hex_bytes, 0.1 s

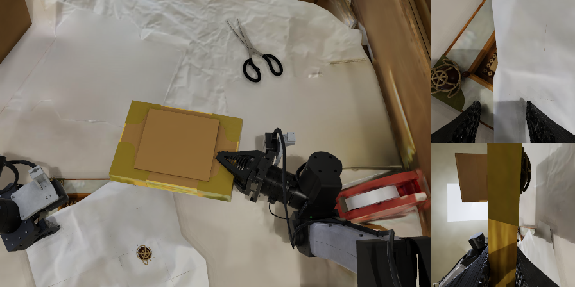R 127 723 328, -88 14 44, 13 99 -7, 17. L -189 822 229, 50 84 22, 54 -10 -83, 50. Camera 857, 14 89 44, 99 -16 0

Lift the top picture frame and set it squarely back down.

800800800800800800FFF8027FC807800800800787
